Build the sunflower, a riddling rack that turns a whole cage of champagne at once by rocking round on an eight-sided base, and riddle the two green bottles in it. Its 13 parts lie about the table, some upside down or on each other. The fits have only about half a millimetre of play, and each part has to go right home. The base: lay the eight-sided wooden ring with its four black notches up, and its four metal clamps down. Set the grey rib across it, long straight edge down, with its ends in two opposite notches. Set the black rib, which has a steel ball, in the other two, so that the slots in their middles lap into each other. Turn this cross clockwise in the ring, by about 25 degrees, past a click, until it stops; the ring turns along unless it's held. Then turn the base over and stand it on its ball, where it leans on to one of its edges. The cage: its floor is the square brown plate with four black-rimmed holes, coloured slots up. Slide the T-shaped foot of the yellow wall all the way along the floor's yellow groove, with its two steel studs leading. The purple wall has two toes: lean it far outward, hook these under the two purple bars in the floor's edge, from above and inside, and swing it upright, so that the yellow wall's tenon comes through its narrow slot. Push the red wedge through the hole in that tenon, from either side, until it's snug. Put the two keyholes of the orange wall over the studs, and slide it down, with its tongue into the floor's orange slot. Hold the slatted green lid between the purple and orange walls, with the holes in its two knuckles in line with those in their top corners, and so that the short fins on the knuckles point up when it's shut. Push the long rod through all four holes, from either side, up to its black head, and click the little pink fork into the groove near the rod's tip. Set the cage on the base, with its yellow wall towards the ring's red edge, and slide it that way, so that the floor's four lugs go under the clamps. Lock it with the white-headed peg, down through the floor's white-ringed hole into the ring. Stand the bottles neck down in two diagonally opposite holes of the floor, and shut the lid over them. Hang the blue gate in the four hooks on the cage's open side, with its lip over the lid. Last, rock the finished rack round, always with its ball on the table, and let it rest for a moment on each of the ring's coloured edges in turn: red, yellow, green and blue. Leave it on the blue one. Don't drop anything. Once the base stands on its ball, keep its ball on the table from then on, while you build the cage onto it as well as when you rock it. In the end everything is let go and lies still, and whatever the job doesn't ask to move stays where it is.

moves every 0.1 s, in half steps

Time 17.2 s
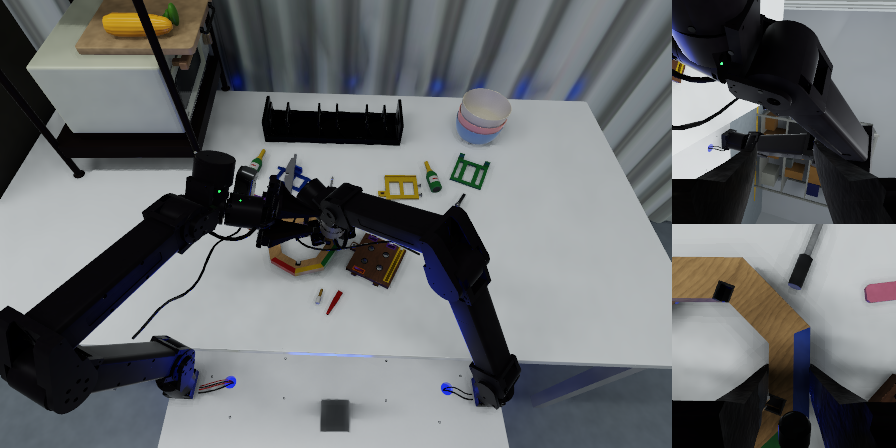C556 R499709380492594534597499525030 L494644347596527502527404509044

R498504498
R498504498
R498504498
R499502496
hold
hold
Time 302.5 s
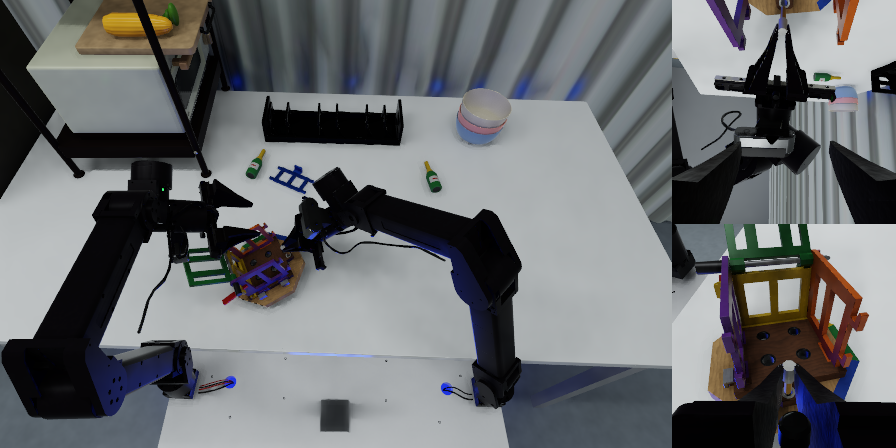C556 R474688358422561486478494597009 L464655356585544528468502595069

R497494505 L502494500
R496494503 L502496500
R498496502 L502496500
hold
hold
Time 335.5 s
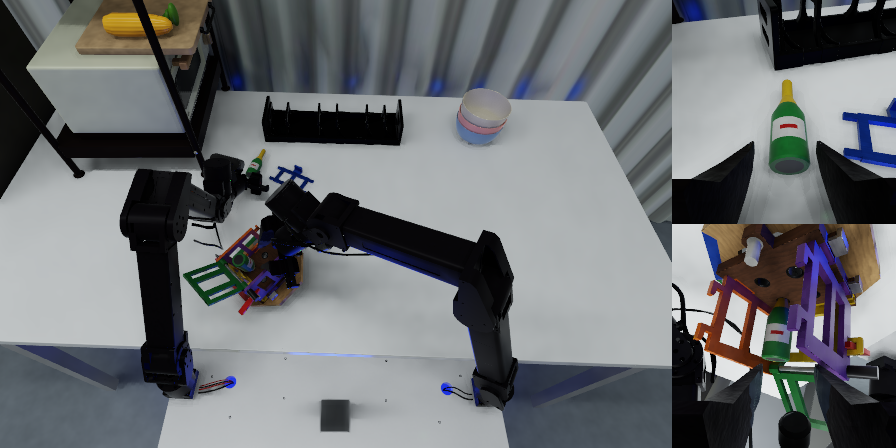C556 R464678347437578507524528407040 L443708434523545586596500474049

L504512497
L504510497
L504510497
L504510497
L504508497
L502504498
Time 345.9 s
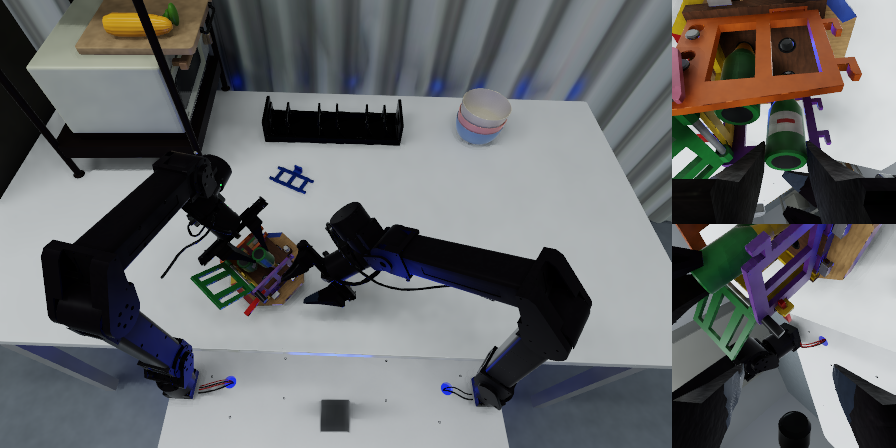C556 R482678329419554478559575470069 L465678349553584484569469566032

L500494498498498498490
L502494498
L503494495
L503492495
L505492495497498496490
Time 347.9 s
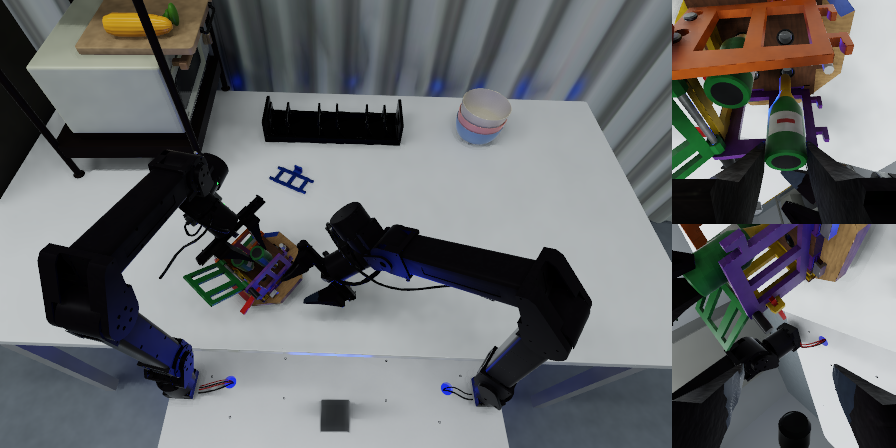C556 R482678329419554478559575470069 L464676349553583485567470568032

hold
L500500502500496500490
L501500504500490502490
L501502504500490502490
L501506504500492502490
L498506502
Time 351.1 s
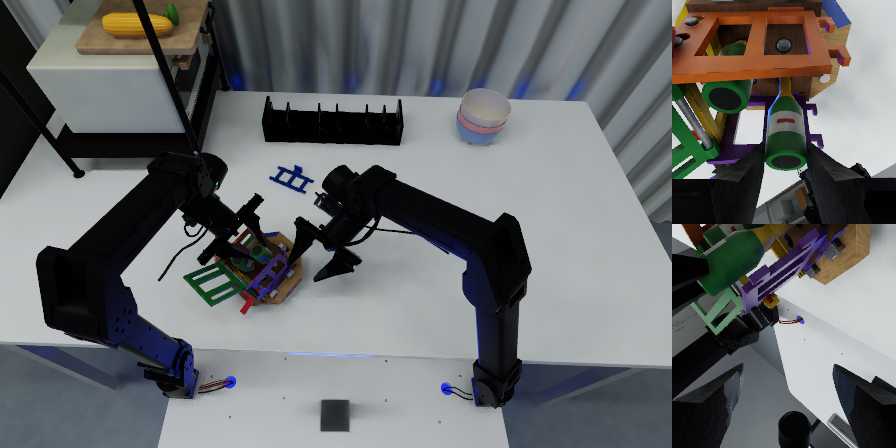C556 R486675338436558450572569488069 L464677350553584489563470571032

R524496501491474493500
R515498494493488497500
R507498493
hold
hold
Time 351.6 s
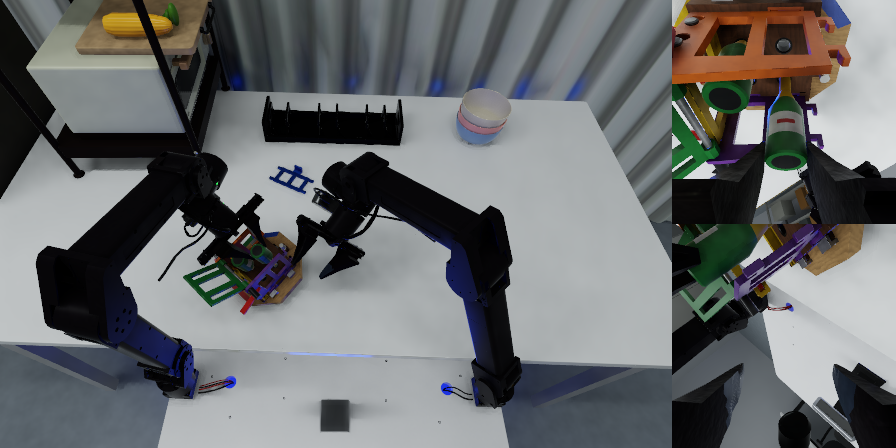C556 R489675338441558444573568494069 L464677350553584489563470571032

hold
hold
hold
hold
hold
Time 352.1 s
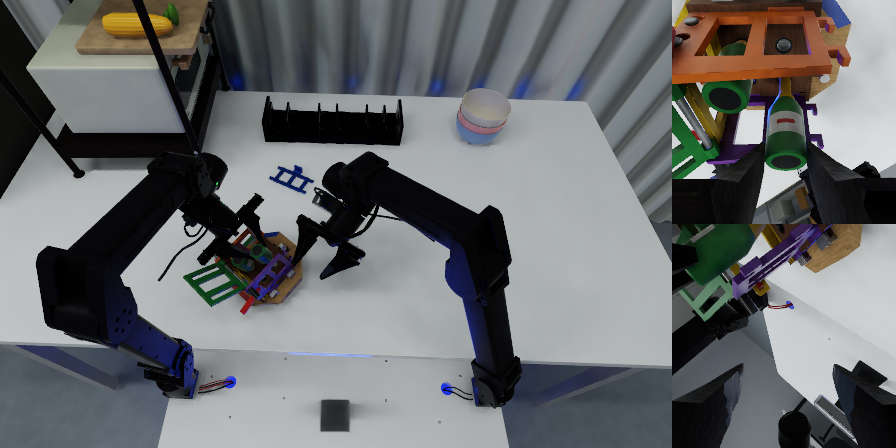C556 R489675338441557443573567492069 L464677350553584488563470571032

L502500498
L503500495
L503500495
L503500495
hold
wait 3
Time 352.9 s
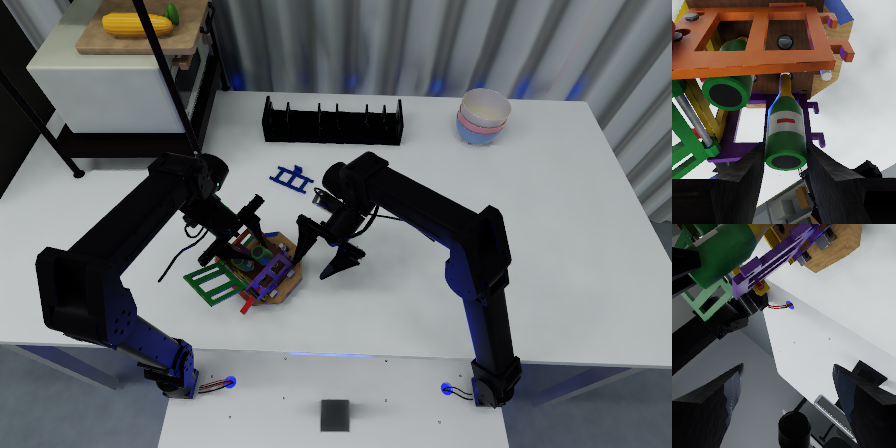C556 R489675338441557443573567492069 L464677349553584488563470571032

hold
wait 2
L500502500
L500504502
L500506502
L500508502
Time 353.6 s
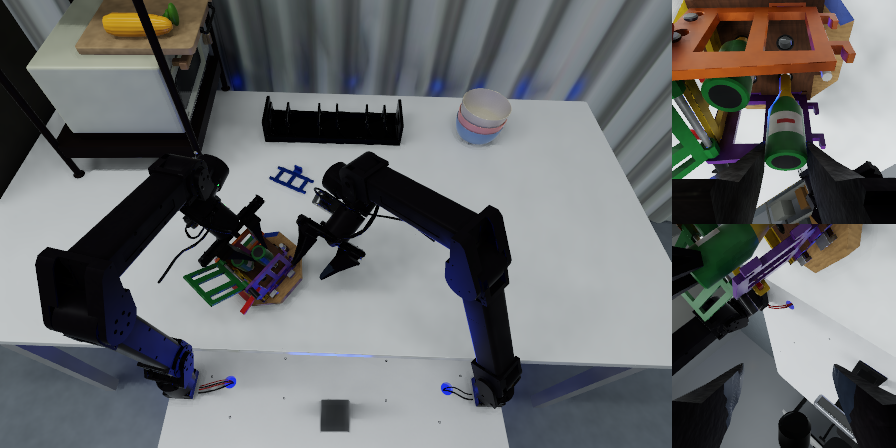C556 R489675338441557443573567492069 L464678350553584488563470571032

L500506502
hold
hold
hold
L502508502
L502514502
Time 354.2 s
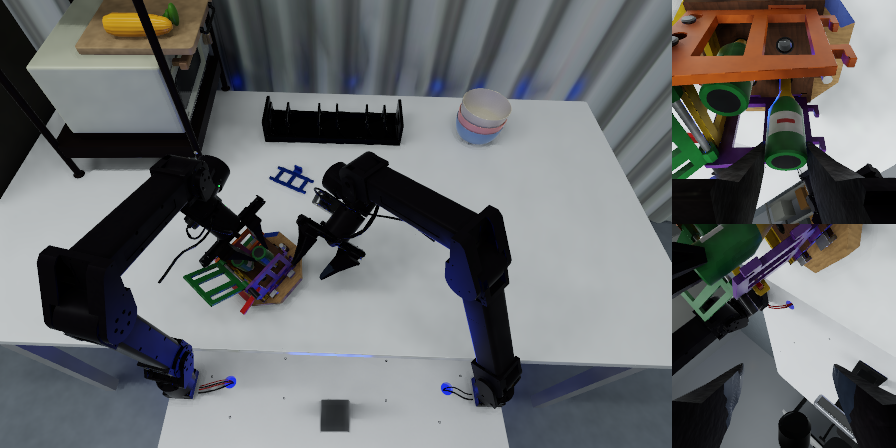C556 R489675338441557443573567492069 L465679350553584488563470571032

L503516504
L505516503
L503512504
L503512504
L503512504
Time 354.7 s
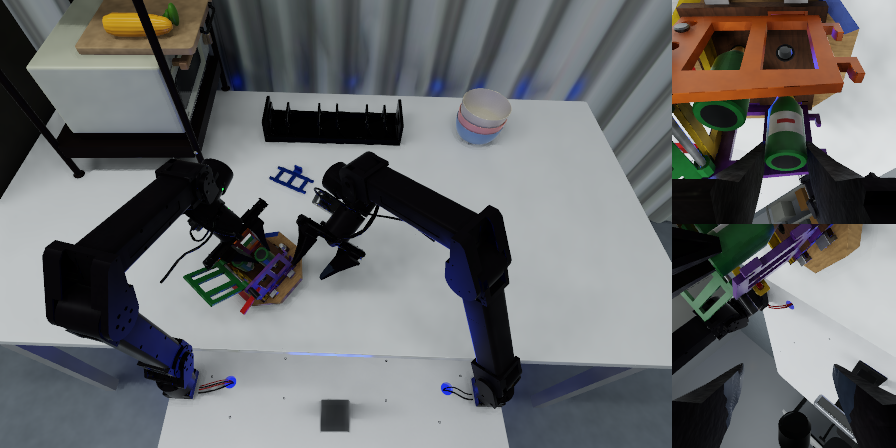C556 R489675338441557443573567492069 L465682351553584488563470571032

L502510502
L502510502
L503512504
L503510504
L502506502
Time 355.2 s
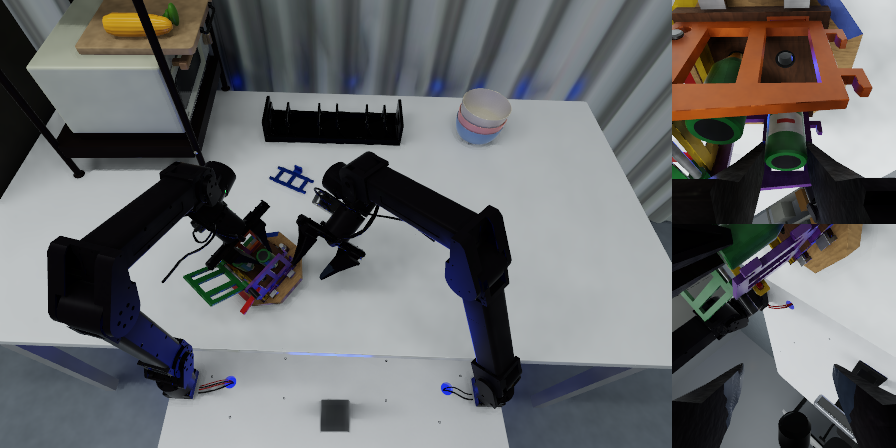C556 R489675338441557443573567492069 L466684351553584488563470571032

hold
hold
hold
R489496495523486507460 L500502500500500498514
R478492489546472514460 L500500500500500498509
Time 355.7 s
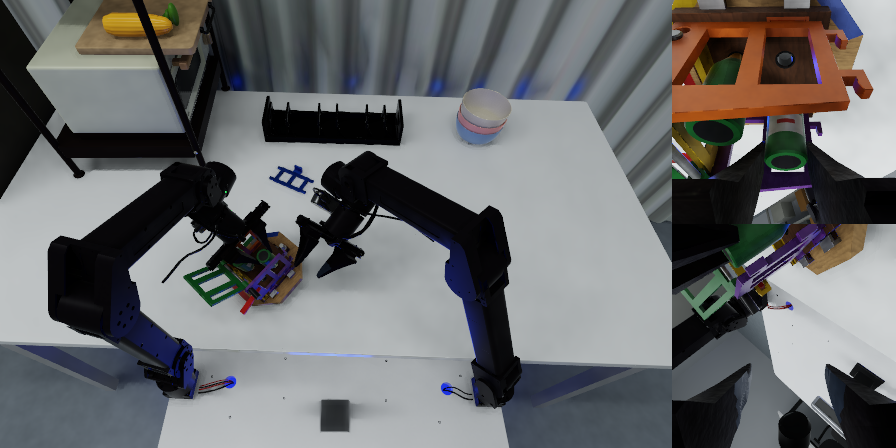C556 R488675337443560444572569500047 L466684351553584488563470571036

R467490484572456522467 L500500500500500498507
R462486487583448527487
R457490494589446530500
R453496499591448529500
R447500499591448529500
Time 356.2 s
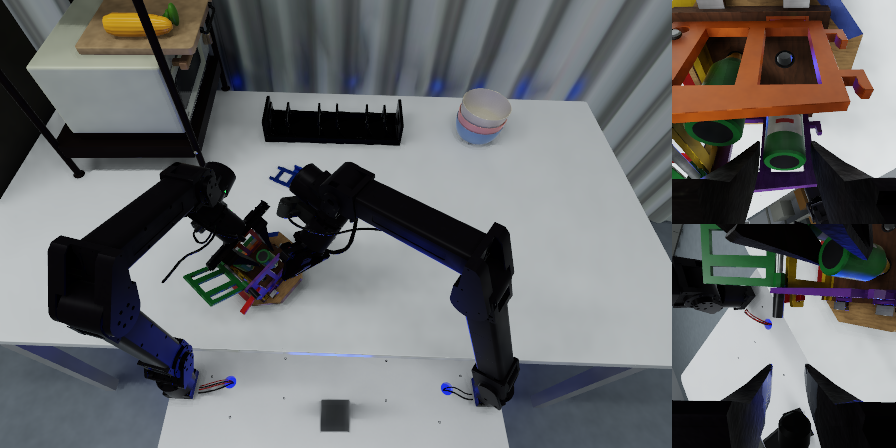C556 R479673333448578465544560566025 L466684351554583488563469571040

R444502502591450529500
R439500501593452529500 L486480502
R437492501593452531500 L473458506
R433484497596454533500 L466446517515504508500
R432478493596458533500 L469450525528508514500
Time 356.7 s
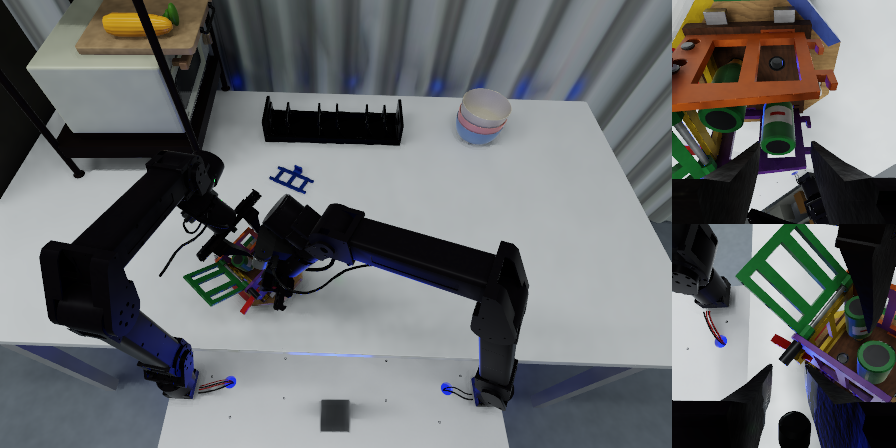C556 R466674330438579497502505600025 L462677354553585493564466569040

R434474487598462535500 L475450548554510527500
R435470481598466535500 L477446568573508532500
R444478474598472537500 L484454569569506529500
R453484464598476539500 L488466558555500520500
R473486467582486535500 L493484533530500512500
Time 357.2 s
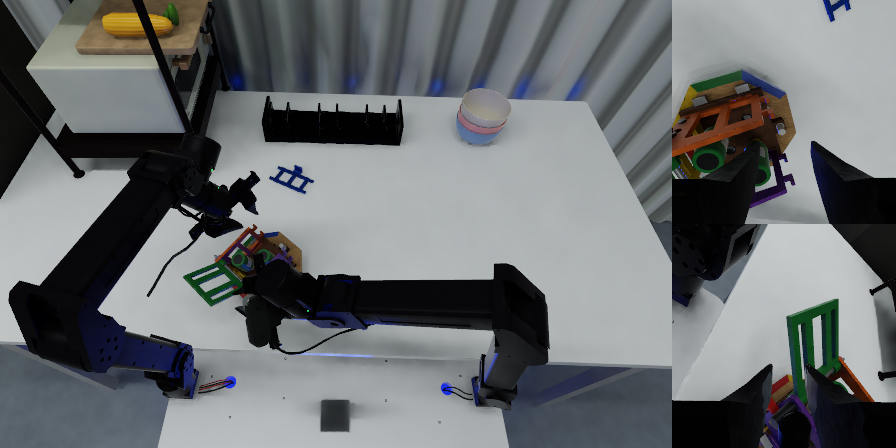C556 R455676322420554526481436575025 L458668365537588529574453548040

R486478472565492531500 L497490519515500506500
R495472491538500523500 L497496508507500503500
R496472501518502514500 L499496506
R499478506505504509500 L499496506
R501484504501502506500 L499496506
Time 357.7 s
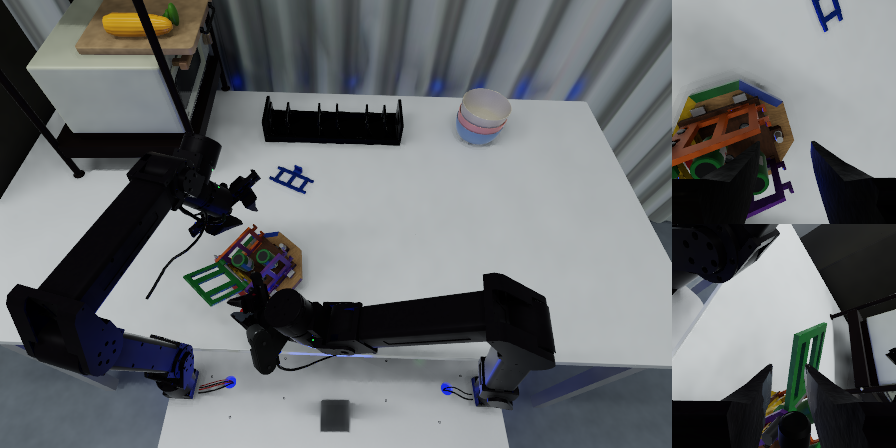C556 R454675319415540534485420558025 L458667367536588532575452546040

R500484502501502506500 L499496504
R500486502501502506500
R498490502
R500496502
hold
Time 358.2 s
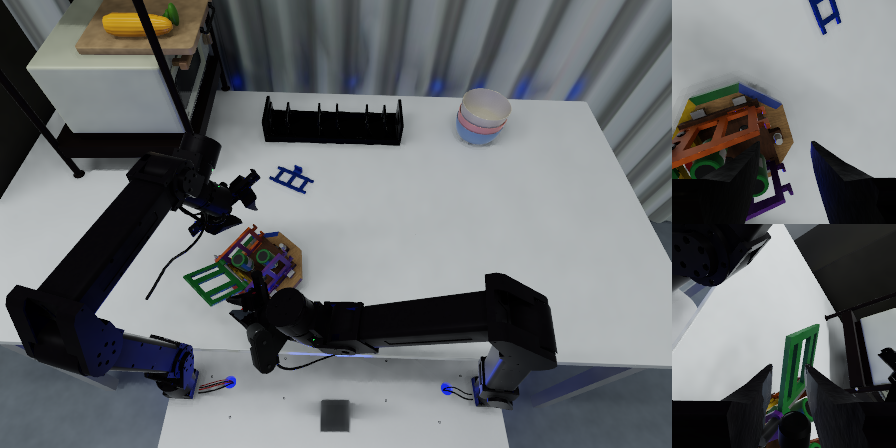C556 R454673320414537534488419557025 L458667367536587533575452545040

hold
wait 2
R478504505
R459510512
R454514515498502500500
R460516516
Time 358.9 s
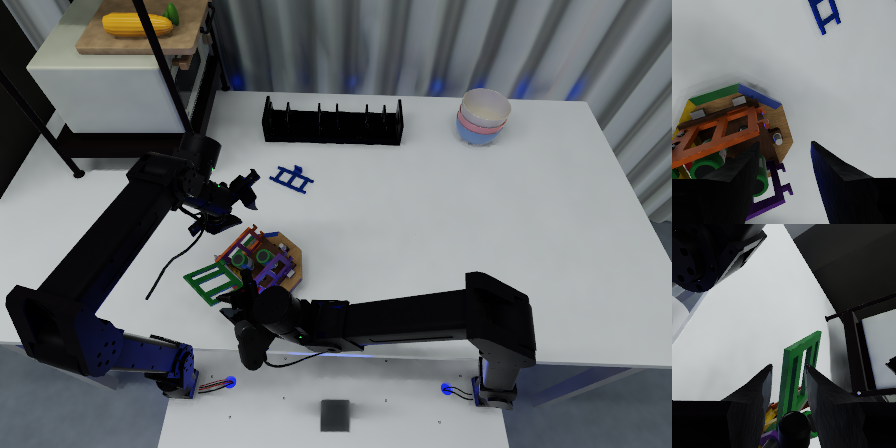C556 R448675321414537535489419558025 L458667367536587533575452545040

R467510513496500503500
R473508512494500503500
R490488514473510512500
R506472517452518519500
R519466523437524525500
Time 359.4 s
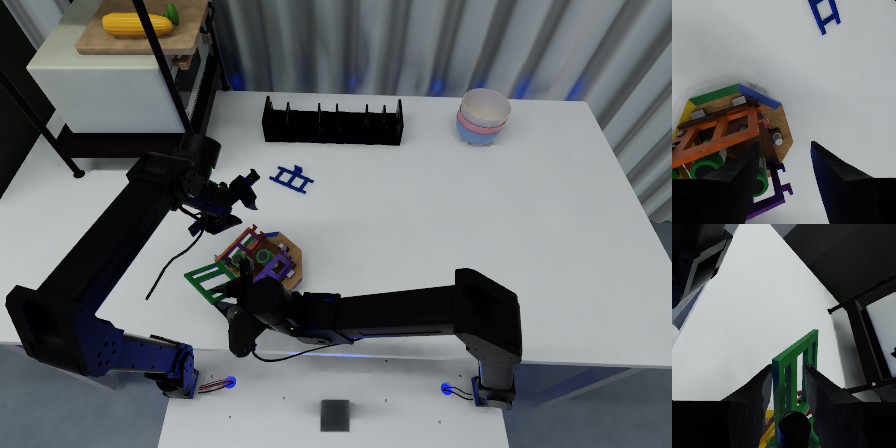C556 R446673325414537536501431572025 L458667367536587533575452545040

R524462529431526528500
R527470533427526529500
R531478532427526527500
R533488534427526527500
R535496535427526527500
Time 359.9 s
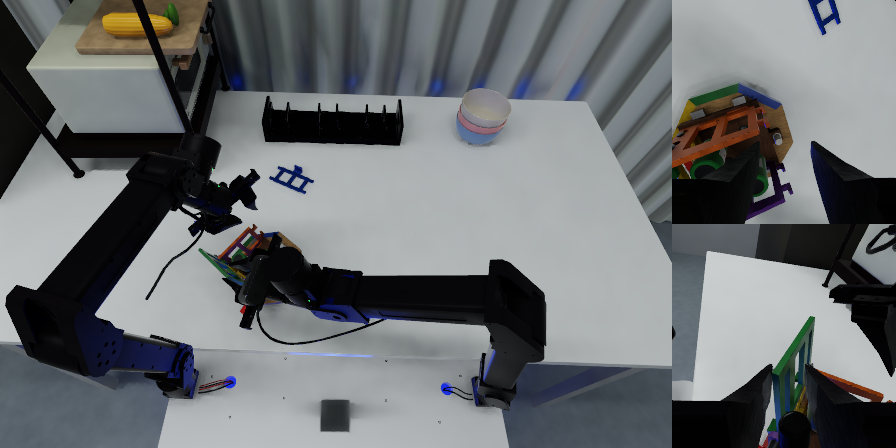C556 R452666334414536536531481593025 L458667367536587533575452545040

R536504537427528527500
R536508537427528527500
R533516536427526527500
R533518536427526529500
R529522532429526528500
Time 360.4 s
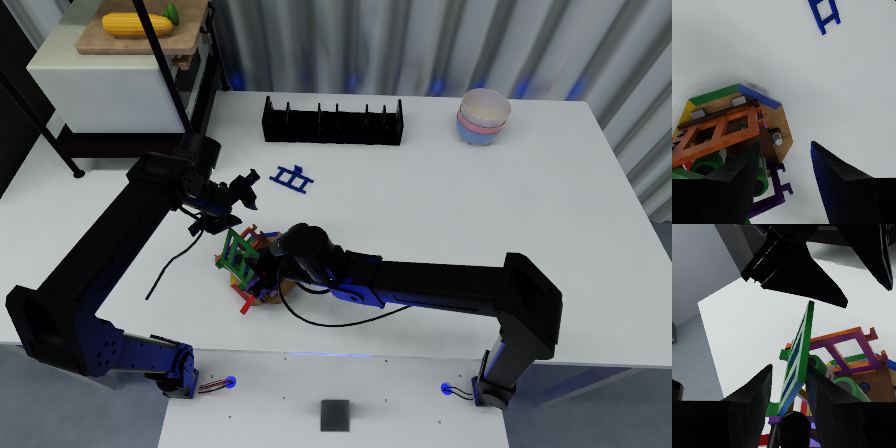C556 R461669343415538536550539577025 L458667367536587533575452545040

R526524529430526530500
R521526523437524527500
R517526520445522524500
R515510508468512515500
R518500497485504508500
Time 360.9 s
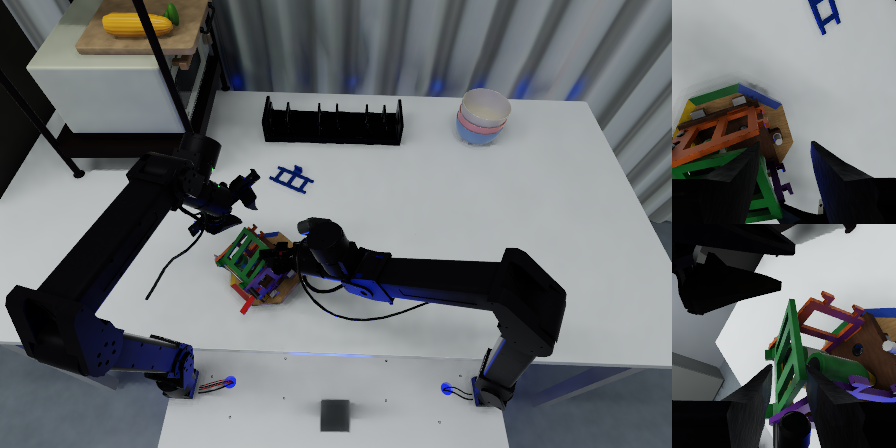C556 R466674348415538536551573545025 L458667367536587533575452545040

R521492491
R523486489
R532484485
R544484482
R531492490
